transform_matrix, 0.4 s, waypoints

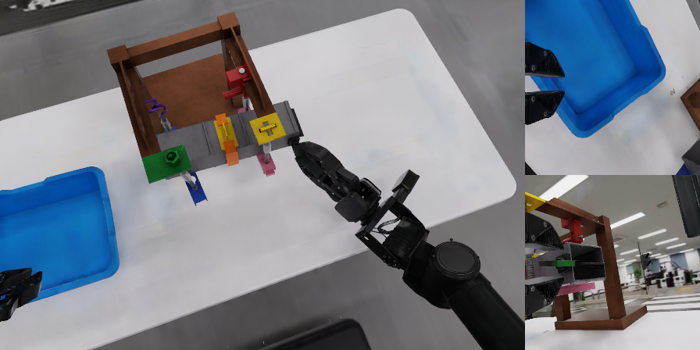R 478 -159 147, 88 46 11, 1 21 -98, 32. L 406 370 167, 38 -26 -89, -57 -83 0, 15. Camera 227 17 817, 33 -11 -94, -32 -95 0
right matrix: 0.472 0.009 0.881 0.478 -0.863 0.207 0.460 -0.159 -0.178 -0.978 0.105 0.147; gripper: 0.032
left matrix: 0.731 -0.565 0.383 0.406 -0.500 -0.825 -0.262 0.370 0.464 0.000 -0.886 0.167; gripper: 0.015

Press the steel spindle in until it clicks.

right matrix: 0.470 0.007 0.883 0.486 -0.865 0.205 0.459 -0.156 -0.178 -0.979 0.102 0.146; gripper: 0.026
left matrix: 0.730 -0.565 0.384 0.405 -0.501 -0.825 -0.262 0.371 0.465 -0.001 -0.885 0.167
